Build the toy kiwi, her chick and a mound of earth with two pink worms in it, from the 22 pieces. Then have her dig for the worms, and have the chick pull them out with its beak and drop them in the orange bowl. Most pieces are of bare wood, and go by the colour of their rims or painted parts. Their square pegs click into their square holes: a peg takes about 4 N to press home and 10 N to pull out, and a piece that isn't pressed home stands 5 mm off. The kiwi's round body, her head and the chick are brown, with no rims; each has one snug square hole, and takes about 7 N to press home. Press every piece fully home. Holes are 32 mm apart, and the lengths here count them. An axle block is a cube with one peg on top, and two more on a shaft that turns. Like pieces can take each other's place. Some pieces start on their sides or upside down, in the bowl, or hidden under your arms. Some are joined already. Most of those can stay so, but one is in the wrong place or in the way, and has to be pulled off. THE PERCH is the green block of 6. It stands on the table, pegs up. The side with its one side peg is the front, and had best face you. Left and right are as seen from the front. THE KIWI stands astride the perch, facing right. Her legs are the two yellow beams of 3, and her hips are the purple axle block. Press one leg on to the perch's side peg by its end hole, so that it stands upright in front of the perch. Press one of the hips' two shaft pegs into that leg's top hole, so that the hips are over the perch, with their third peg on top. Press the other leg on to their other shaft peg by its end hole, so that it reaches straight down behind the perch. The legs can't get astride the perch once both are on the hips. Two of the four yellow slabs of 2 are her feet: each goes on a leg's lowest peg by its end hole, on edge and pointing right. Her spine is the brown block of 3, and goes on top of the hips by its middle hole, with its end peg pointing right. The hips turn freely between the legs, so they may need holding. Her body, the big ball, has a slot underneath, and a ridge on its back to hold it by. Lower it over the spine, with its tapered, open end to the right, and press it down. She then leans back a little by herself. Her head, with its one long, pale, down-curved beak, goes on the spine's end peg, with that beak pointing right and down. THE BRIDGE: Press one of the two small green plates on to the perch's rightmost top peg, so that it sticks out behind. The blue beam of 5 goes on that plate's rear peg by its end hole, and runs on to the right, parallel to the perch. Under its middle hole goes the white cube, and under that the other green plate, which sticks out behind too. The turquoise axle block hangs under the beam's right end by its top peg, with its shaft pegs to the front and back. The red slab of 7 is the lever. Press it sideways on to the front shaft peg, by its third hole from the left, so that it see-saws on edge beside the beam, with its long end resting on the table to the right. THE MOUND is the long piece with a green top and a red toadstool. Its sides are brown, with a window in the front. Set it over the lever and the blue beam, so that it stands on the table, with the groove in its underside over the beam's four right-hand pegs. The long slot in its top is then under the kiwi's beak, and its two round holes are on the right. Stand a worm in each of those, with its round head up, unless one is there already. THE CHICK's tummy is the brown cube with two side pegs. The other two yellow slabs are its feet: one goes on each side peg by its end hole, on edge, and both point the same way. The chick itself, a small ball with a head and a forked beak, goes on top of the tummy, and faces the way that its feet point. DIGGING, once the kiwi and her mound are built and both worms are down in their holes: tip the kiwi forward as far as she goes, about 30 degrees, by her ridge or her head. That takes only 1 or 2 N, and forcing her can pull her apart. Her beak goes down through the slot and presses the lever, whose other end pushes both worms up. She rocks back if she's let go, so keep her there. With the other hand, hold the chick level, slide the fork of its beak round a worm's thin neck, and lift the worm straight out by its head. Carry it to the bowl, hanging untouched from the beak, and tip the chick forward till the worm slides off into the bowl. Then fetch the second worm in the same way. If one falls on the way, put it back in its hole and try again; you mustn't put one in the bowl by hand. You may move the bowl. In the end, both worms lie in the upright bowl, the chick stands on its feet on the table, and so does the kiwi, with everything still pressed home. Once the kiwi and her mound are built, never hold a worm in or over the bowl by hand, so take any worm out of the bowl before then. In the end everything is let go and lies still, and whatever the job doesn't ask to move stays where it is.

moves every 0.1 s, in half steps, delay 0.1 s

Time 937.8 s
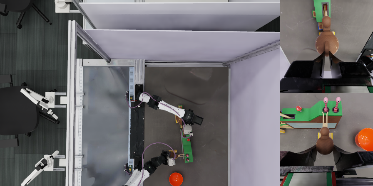C588 R550981136585551508509500400054 L575961212502593462400500495013

R502482498
R502480498
R502480500
R504480500
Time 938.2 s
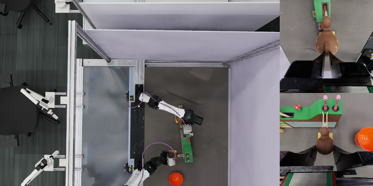C588 R550982135585552508509500400054 L575961212502593462400500495013

R504480500
R504480500
R504480500
R504480500
R504480500
R504482500
R502486502
R500494502
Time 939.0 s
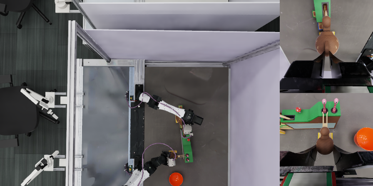C588 R550979135586551507507501400054 L575961212502593462400500495013

hold
hold
hold
hold
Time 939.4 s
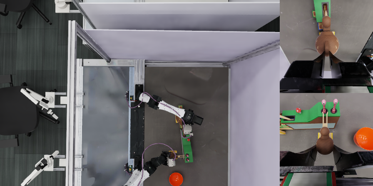C588 R550979135586551506507501400054 L575961212502593462400500495013

R502492502
R502488500
R502484500
R500484498
R498490498
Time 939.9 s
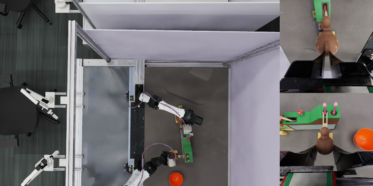C588 R551977136586551507507501400054 L575961212502593462400500495013

R498496498
R498502498
R498504498
hold
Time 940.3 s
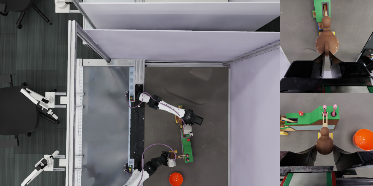C588 R551976136586551507507501400054 L575961212502593462400500495013

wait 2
R500504498
R500506498
R500508498
R500510500
R500510498
R500510498
R500510498
R500510498
R500510498
R500510500
R498510500
R498510500
R498510498
R498510498
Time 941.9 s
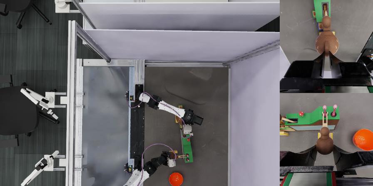C588 R551976136586550507507502400054 L575961212502593462400500495013

R498510498
R498512498
R498510498
R498512498
R496512498
R496512498
R496512498
R498512498
R496512496
R498510498
R498510498
R498508498
R498508498
R498508498
R498508498
R498508498
R498508498
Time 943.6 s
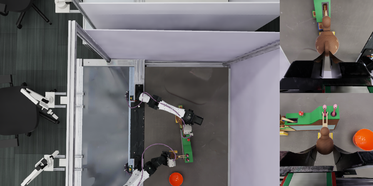C588 R551976136586551507507501400054 L575961212502593463400500495013

R498506498
hold
hold
hold
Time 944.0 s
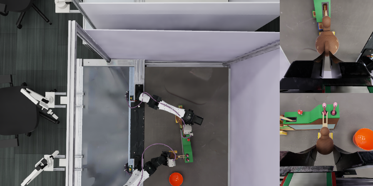C588 R550977135586551507507501400054 L575961212502593463400500495013

hold
R504502500
R508506500500496500490
R512508500
R512512498500492500490
R510508500500492500490
R506504504500492500490
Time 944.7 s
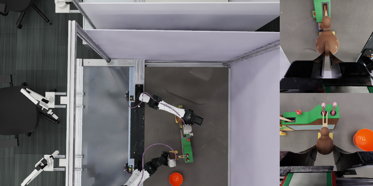C588 R552978134586551507507501400054 L575961212502593463400500495013

R504498508500494500490
R502498508
R502498506
R502498506
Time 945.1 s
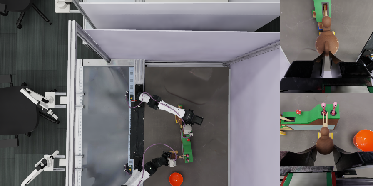C588 R552979135586551508509501400054 L575961212502593463400501495013

R502498506
R500498506
R500498506
R502498506
R502498506
R502498506
R502498506
R502498506
R502498506
R500498506
R500498506
R500498506
R502498504
R502498504
R502498504
R502496504
R502496504
R502496504
R502496502
R502494502
R502494502
R502494502
R502494502
R502494502
R502494502
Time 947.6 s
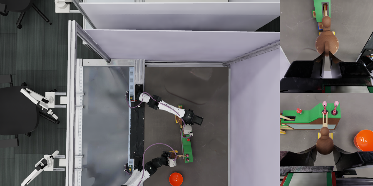C588 R552979135585551509510501401054 L575961212502593463400501495013

R502494502
R502494502
R502494502
R502494502
R502494502
R502494502
R502494502
R502494502
R502496500
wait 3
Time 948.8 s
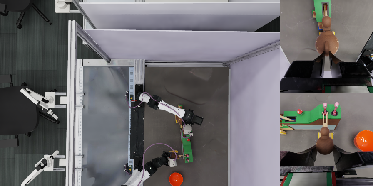C588 R552979135586551509510501401054 L575961212502593463400501495013

R504498500
R510496500
R516496500
R520496500502500498490
R522496502
R518496504
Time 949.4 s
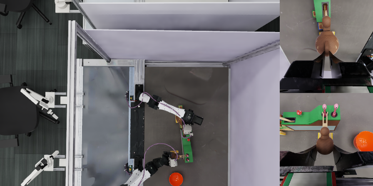C588 R554979135585552509510501400054 L575961212502593463400501495013

R520494506
R522492506
R524492506
R520492504
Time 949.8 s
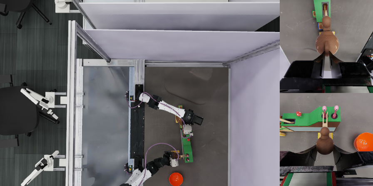C588 R556979135585552509510501401054 L575961212502593463400501495013

R520494504
R522494504
R524494504
R522494504
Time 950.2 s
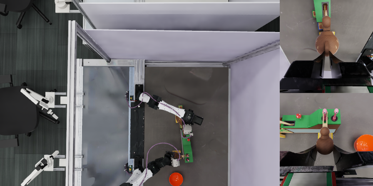C588 R558979135585552509510501401054 L575961212502593463400501495013

R520492504
R520492504
R516494504
R512494504
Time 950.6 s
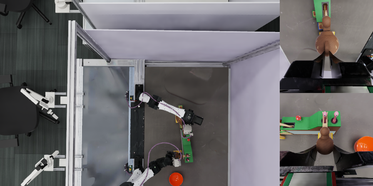C588 R561979135585551509510501401054 L575961212502593463400501495013

R508496504
R506494502
R506494502
R506496502
R506494502
R506494502
R506496502
R506496502
R506496502
R506496502
R506496502
R506496502
R504496502
